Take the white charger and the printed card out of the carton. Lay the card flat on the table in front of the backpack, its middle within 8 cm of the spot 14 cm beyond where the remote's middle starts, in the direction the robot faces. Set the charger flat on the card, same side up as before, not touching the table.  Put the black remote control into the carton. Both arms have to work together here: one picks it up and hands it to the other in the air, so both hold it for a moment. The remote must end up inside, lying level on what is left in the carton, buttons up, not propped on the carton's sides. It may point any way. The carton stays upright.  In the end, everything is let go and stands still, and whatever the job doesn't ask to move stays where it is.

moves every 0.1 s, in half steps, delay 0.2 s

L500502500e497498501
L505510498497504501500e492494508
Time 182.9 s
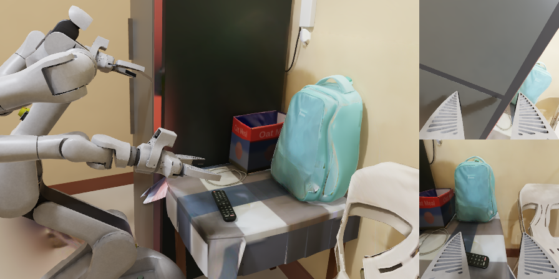C520 R506610486586534538540501409119e349562441 L426552612586535537549467419119e312558526

L510522496493508501500e485486515
L514532493490510502500e480480522
L515542489490512504500e477476525
L520552484488514504500e475472529
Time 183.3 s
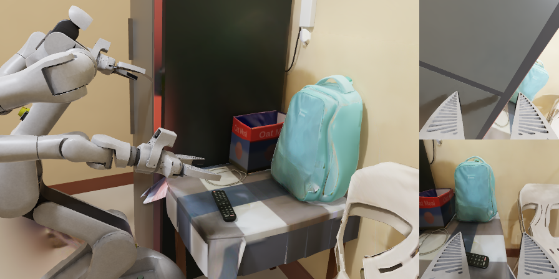C520 R506610486586534538540501409119e349562441 L427554611587537533546465419119e310557528

L521560476485516505500e473468534
L523568466482518506500e472466541
L522576457482520508500e473466543
L519578449480520507500e477466540
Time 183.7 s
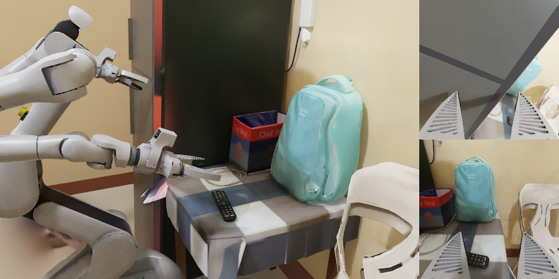C520 R506610486586534538540501409119e349562441 L432567607589542518538457418119e305551535

L514580441480518507500e480468537
L510578435480518507500e484472532
L508572430482518508500e486474533
L502564432482516508500e490476530
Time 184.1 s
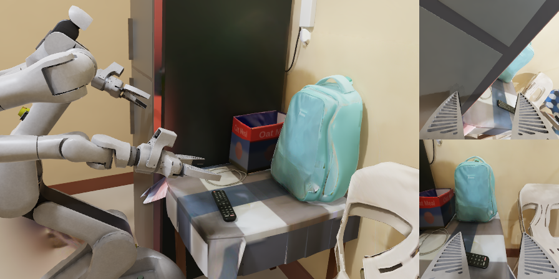C520 R506610486586534538540501409119e349562441 L435582597588547502529447420119e301546542

L499554435484514506500e493480523
L497544445488510504500e494484515
L496532457490508502500e497488507
L498516473495504502500e497492507
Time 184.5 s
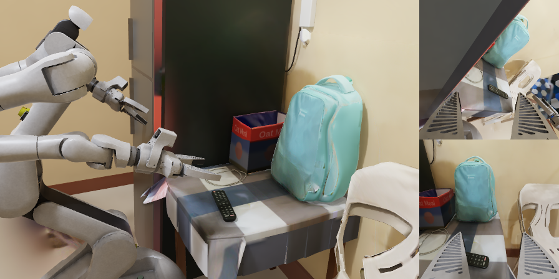C520 R506610486586534538540501409119e349562441 L437596581585550483522437425119e298542549

L499506491e498496504
hold
hold
hold
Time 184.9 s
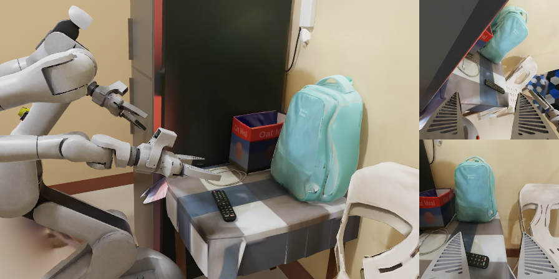C520 R506610486586534538540501409119e349562441 L436599576584550479521435427119e298541550

hold
L502504501e500504504
L510512498502502501500e502518510
L519522495504504500500e506540518
L531532489507506499500e512560524
L543536485510508498500e518576529
